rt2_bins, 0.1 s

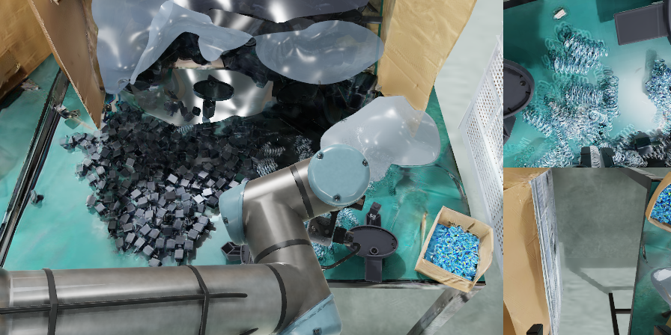R 372 -542 411, 47 -1 -88, 2 100 0, 88. L 440 -84 102, 43 -3 -90, 25 96 9, 11. Camera -1 -4 842, 56 7 -82, 4 -100 -5

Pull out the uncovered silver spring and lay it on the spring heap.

0 128 128 128 128 128 128 0 129 125 128 126 126 132 255
